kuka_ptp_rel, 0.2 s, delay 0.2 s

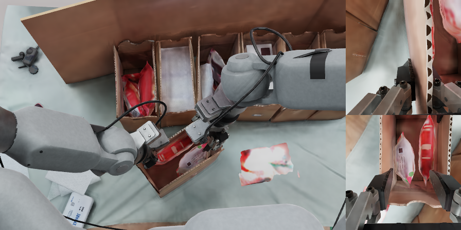R joints -134 -58 87 113 48 -28 -47, 293 -4 225, -19 25 -95, 86 51 -4, 49. L joints 129 54 -54 -129 -99 16 -20, 291 119 124, 13 -22 -97, -87 -49 -1, 5. Camera 97 77 1275, 25 -1 -97, -6 -100 0

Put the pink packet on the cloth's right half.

R: PTP_REL {A1 -1.73, A2 0.91, A3 -1.22, A4 1.89, A5 -1.40, A6 0.12, A7 3.84}
R: GRIP(50.3)
L: GRIP(0.0)
